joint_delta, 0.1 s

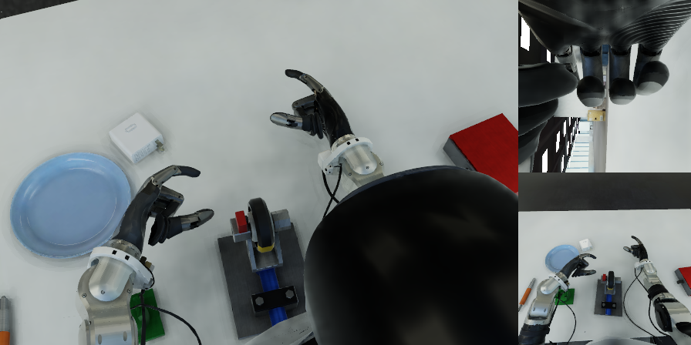R joints -34 -3 -4 63 0 -23 4, 427 -71 84, 47 87 17, -88 44 19, 84, tips -16 -42 138, -19 -145 130, 5 -76 88, 19 -80 85, 30 -85 75. L joints 5 23 -2 -16 -2 12 -29, 286 82 122, 5 -98 -19, 100 5 -2, 50, tips -6 65 137, -7 130 135, 7 79 84, 22 81 85, 36 82 77. Camera -32 94 714, 48 -14 -86, -27 -96 0

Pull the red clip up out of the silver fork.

L530508506455488503487486t501504499i501495500
